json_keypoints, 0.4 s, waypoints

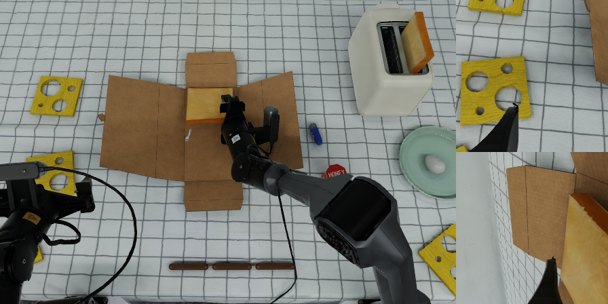R 450 15 54, 86 23 -46, -47 -2 -88, 56. L 217 315 192, 71 6 -70, 9 -100 1, 100. Camera -2 7 857, 39 1 -92, 1 -100 0
{"right": {"points": [347.0, -12.9, 108.7, 467.6, 15.9, 87.4, 432.2, 14.5, 20.3]}, "left": {"points": [131.7, 307.9, 276.1, 222.8, 255.8, 192.6, 211.6, 375.1, 191.9]}}

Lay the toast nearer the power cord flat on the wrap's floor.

{"right": {"points": [347.4, -12.9, 109.1, 474.8, 15.7, 100.1, 425.9, 13.7, 7.8]}, "left": {"points": [131.9, 308.0, 276.6, 222.9, 255.8, 193.1, 211.9, 375.1, 192.4]}}
